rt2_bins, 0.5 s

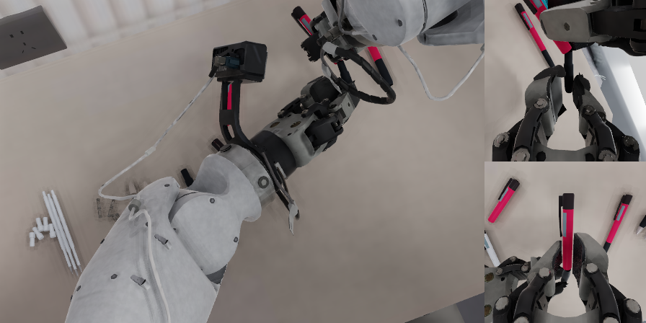R 534 -13 92, 33 8 -94, 25 -97 1, 11. L 474 -15 71, 38 -90 -20, -46 -38 81, 8. Camera 235 197 745, 29 -11 -95, -35 -94 0

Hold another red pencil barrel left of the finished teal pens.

0 128 128 128 128 128 128 255 130 127 132 112 165 132 255
